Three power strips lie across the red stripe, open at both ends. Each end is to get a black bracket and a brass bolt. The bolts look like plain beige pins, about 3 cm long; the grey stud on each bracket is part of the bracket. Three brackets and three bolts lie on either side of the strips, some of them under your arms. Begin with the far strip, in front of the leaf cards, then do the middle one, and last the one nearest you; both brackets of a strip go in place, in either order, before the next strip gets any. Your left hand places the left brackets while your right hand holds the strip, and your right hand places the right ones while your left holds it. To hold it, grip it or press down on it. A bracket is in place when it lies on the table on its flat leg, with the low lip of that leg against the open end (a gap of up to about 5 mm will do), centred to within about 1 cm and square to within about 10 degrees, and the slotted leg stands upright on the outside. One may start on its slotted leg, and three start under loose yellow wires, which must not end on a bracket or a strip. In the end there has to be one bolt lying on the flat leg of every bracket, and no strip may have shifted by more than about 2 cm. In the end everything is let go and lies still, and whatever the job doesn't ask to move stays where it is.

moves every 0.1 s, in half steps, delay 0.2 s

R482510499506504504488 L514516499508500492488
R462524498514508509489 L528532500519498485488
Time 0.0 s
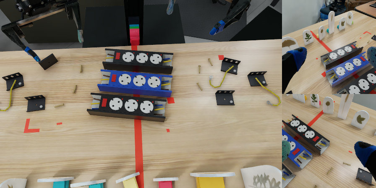C566 R455593318546541421416491447092e424555409 L523579323445522420417499556092e559553416

R422544496527514516464 L558562497538496472465
R388562494539520522469 L582586496552494463470e560476459
R370568491545524524461 L597596493556494457462e567480442
R368570489547526521475 L596600497561494455476
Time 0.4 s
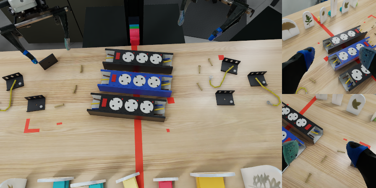C566 R442601318534558426412492453056e421554406 L532590323452550428416499554056e564552412

R366570489547528517481e456498431 L596600497562494457482
R366570491549530513491e460498418 L596598495562494459491
R372572493550528509500 L595598491560494461500
R378570489548528505500 L591596491558492465500
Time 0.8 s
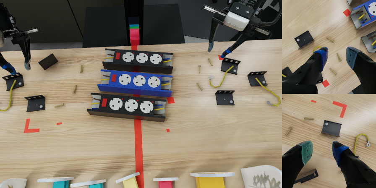C566 R416615316513584448405495468025e414555393 L551612324476588459414501552025e573553397

R423560486530518502500 L555574489535494480500
R465548482512510501500 L525556489515496491500
R492530494 L506530496506498496500
R500512500 L504510500
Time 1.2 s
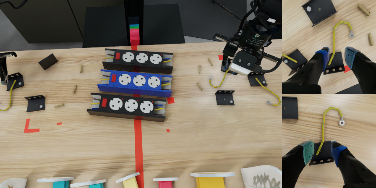C566 R400627313505594466402499480024e413557378 L563628322493599485413501549024e571559383

L504500498
R496502502 L506500500
R496502504 L506500500
R498502504 L506500500
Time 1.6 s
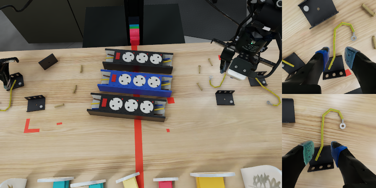C566 R400629312506594467402499481024e414558375 L562629322493599486413501549024e570560381

L504500500
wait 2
R504520494500502500500 L502520498
R509538488500506500500 L502540496498500502500
R513540487 L494542498
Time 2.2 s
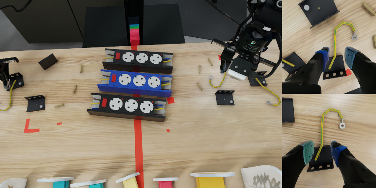C566 R400631312505594467402499482024e415559373 L564631321494599485413502548024e569561380

R507534488 L496536500
R500518492500502500475 L496518498500500500476
R502506498500502500475 L498506500502500500476
R506504502500500500489 L500502502502498500490
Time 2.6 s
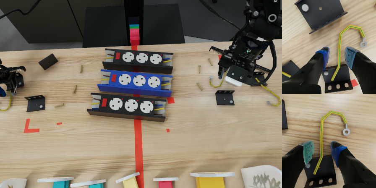C566 R401636310504594466401498484010e417561370 L563637321493599485413501549010e567563379

R506502500
R506504502
R504504502
R504504502
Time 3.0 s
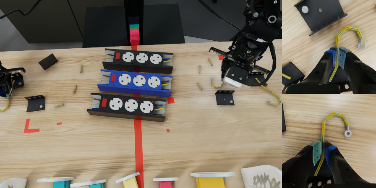C566 R401636310504594466401498484003e417561371 L563637321493599485412501548003e568562379

R506502500
R506502500
R506504502
R504484502 L498480500
R504464502 L498460500
R512422507 L529438512
R516386507 L561426527
R563416527496494502498 L597454551
R602458548496494502498 L611486564498504498498
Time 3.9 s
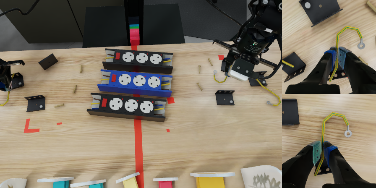C566 R406622313504595468401499485003e415559380 L570626325492599485412500548003e573556384

R627490567500494498498 L622504575e541428524
R627492565498494500498 L624504575e534434510
R611508554498494500498 L589532557
R607526552500494498498 L554564539
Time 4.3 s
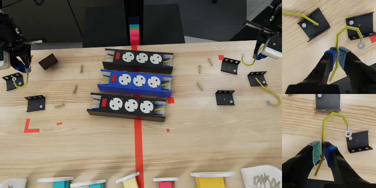C566 R426620324504594467401498483003e416558392 L591625336492598483413502549003e579548388

R560554529 L511556513
R526574509 L508532500
R494562500 L504512494498500500514
R492538496 L502504498500500500513
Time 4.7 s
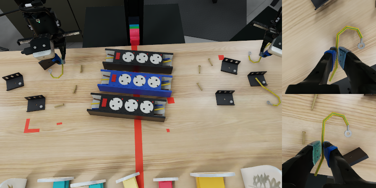C566 R440631332506594468402500481003e423562397 L597635341494599485413502549004e578549385

R494516492498500502514 L502498498500500500509e511484491
R494504494498500502513 Le511482491
R494498494498500500509 L506496500
R494498494 L504496494
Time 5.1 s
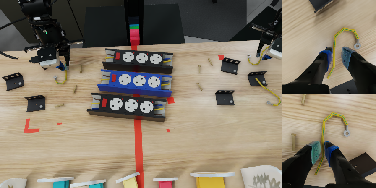C566 R440635332506594468402500481014e424563396 L597636342493599487413501549015e579549384

R492498494 L502496496
R494496494
R496496494
R498498496
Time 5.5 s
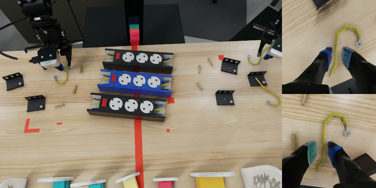C566 R440635332506594468402500481014e424563396 L597636342493599486413501549015e579549383

R498498496
hold
hold
hold
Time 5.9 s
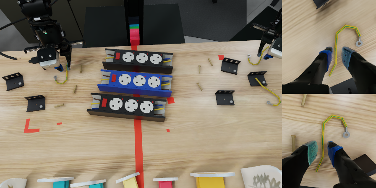C566 R440635331506594467402499480014e424563396 L597636342493599486413501549015e580547384

hold
R498476500 L500478498
R498452500 L500458498
R467438522486470497540 L501454486494474502500
R435436551474444493540 L494458468488448505500
R408452575476434491540 L490474457486436505507
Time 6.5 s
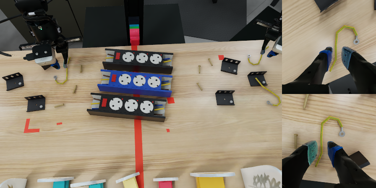C566 R438627331511592462404500472029e419557398 L597629339494598482409501540015e581544385

R408466579479432487523 L491488453484430503507
R433506552490458493511 L489494451482428501505
R473536521500484498500e478494463 L485496453482430499500
R502526500498494498500e482496465 L485494451482428497500
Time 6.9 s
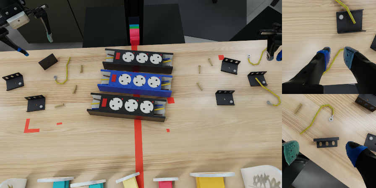C566 R421620344535583457425498434071e409540402 L597625329505595469401502489022e581544388

R498510500 L485494451482428497500
R496504502 L485494445482430495500
L489494443482430491500
Re489486483 L499512452488456493500
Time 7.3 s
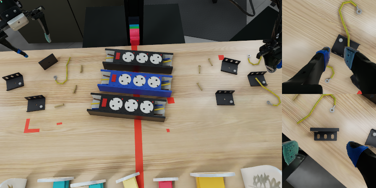C566 R422623344538583458428499431071e406538398 L595624321527591468420502440023e576553386

Re487484481 L508534466494482500500e460544462
R500502506 L517528491500492498500e475524481
R500502506 L504512502
hold
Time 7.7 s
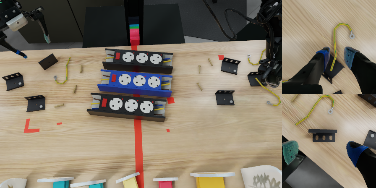C566 R422623343538582458427498431071e405537396 L595628313537588469434501425023e569561381

hold
hold
hold
hold
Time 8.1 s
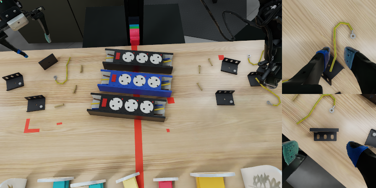C566 R422623343538582458427498431071e405537396 L595628313537588469434501425023e568562380

hold
hold
R506510492 L504514496502498502500
R513520483502502500500 L508526494502496502500
R520534471 L513536489
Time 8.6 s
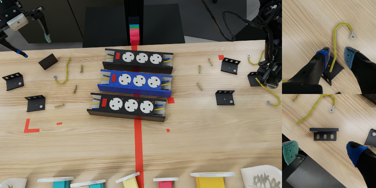C566 R422624344538583458427499431071e405539396 L596629313537588469435501424023e568562379

R524544467 L513546489502498500500
R521536477 L512538493
R513522483e505522480 L508526496
R505510490500500500466e497504482 L504512498500500498477
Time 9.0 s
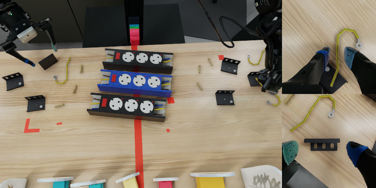C566 R426631339537583458426499433071e407545394 L598636311537588470437500422023e565564374

R500504494500500500466 L498508502502500500477
R500500492498500500480 L496506504502502500491
R502500496498500500488 L498506504
R502498496498500500488 L496506504
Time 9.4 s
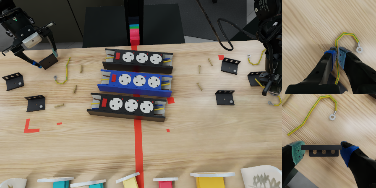C566 R427633338537583459426500432051e408547392 L599637310538587469437500422003e564564371

R500498494498500500488 L498506506
R500498496 L496506504
R502498496 L496506504
R502498496 L496506506
L496504506
L496506504
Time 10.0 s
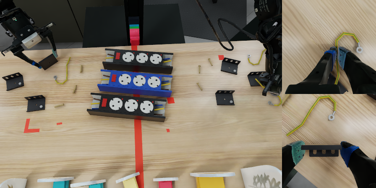C566 R426633338537583458426499433051e407546392 L600637310538587469437500422003e564564372

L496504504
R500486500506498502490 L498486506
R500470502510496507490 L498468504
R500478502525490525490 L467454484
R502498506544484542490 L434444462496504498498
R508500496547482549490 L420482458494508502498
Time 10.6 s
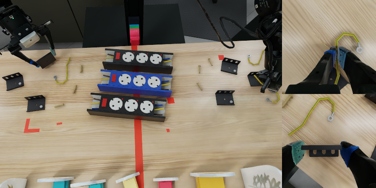C566 R425630339529590469428499431051e406546389 L598633311539588473438503421003e564564373

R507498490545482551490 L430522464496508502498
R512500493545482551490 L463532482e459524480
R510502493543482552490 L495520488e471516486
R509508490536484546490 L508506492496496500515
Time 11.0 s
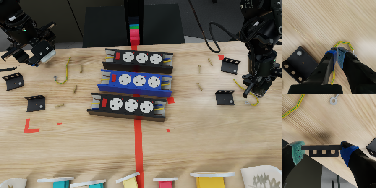C566 R425630340488599509438500422051e411554378 L582636306535589470433501426000e561567372

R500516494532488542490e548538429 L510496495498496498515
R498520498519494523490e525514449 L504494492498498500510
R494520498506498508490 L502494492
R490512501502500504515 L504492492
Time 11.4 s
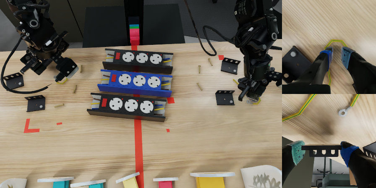C566 R427633339466591524444501417051e418562369 L584636306536588470434502425014e558568371

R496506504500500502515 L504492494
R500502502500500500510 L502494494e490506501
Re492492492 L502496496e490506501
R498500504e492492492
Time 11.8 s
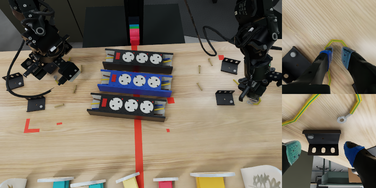C566 R425634339465591524444501417064e419562366 L585636305537588470434502424014e558568371

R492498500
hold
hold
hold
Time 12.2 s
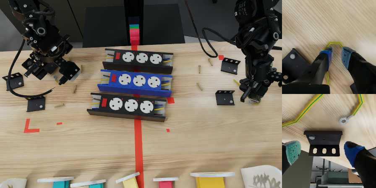C566 R426634339465591524444501417064e419561366 L584635305537588469435501424014e557569371

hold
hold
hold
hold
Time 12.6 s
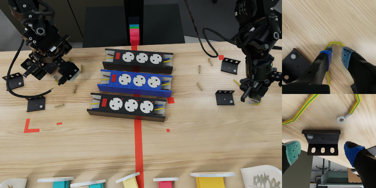C566 R425634339465590524444500417064e419561366 L584636305537588469435501424014e557569371

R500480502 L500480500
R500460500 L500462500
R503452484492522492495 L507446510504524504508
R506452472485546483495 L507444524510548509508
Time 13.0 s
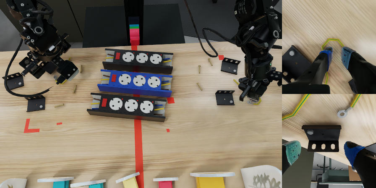C566 R424631339464590525443501418064e417559366 L583632305535589470435500424014e560567373

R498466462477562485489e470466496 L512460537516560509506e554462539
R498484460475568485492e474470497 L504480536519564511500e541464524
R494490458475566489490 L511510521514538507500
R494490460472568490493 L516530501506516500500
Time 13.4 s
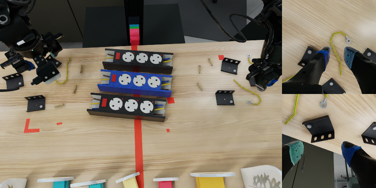C566 R426624333487596523415501448052e412555367 L584625311515594469410500457023e568562379

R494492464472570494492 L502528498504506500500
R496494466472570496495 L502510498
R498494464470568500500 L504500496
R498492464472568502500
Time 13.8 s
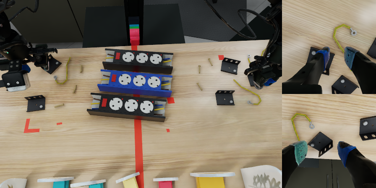C566 R425623323499600505400499498042e411554369 L586629312512595471407500463023e569561378

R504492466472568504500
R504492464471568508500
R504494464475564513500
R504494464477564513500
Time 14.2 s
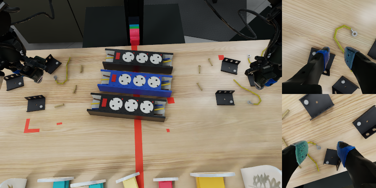C566 R423621312486598484415496552042e421562373 L586629311512595471407501463023e569561378

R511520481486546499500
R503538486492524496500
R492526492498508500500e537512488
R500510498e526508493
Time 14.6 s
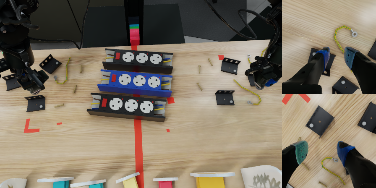C566 R423624307477595480431499573042e436573374 L586629311512595471407501463023e569561377

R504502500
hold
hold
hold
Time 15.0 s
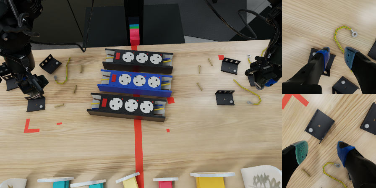C566 R424625307478595480432500573042e439574373 L586629311512595471407501463023e569561377

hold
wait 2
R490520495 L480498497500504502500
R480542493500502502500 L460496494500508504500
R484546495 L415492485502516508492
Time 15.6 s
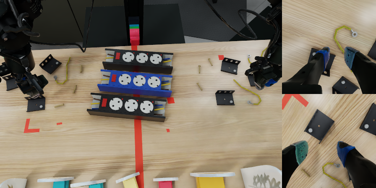C566 R422626306477595479431499572042e440574372 L585628311512595470407501464023e569561377

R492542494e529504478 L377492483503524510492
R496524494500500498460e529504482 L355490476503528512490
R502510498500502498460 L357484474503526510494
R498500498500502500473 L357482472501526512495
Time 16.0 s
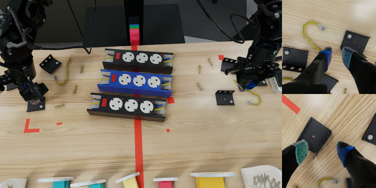C566 R420634305477595480432499573027e443574369 L564627308503596472403496477013e566564375

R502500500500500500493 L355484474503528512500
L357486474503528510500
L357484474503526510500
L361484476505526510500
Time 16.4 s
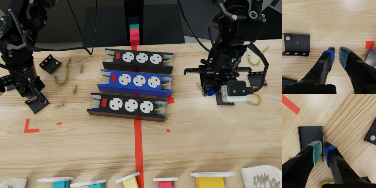C566 R420634305477595480432499573002e445574369 L535624302490596475401489496007e557567367

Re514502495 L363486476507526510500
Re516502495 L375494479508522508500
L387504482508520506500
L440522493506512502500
